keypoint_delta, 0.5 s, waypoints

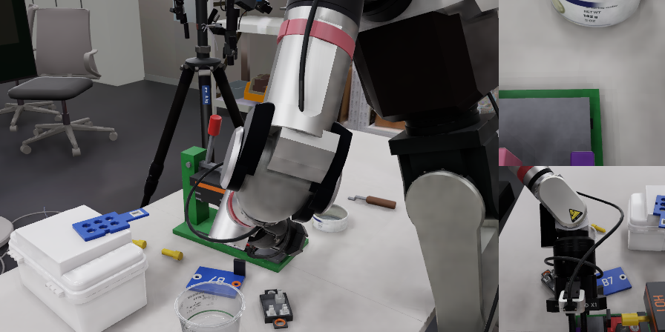R 158 206 1066, -48 40 -78, -83 8 55, 86. L 80 548 885, 41 65 64, 84 0 -54, 10. Camera 590, 0 39 92, 100 0 0

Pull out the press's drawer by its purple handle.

L518501488493498507510498497
